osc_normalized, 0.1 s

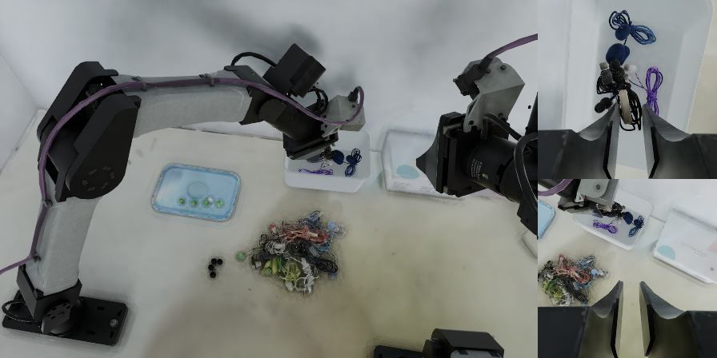R 246 -231 257, 73 43 -53, 48 -88 -5, 16. L 373 -75 72, 21 -62 -75, -98 -17 -13, 23. Camera -107 -58 715, 53 8 -85, 16 -99 0

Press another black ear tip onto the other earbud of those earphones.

[0.000, 0.000, 0.000, 0.000, 0.000, 0.000, 0.62, 0.005, -0.001, 0.002, 0.000, 0.000, 0.000, 0.67]
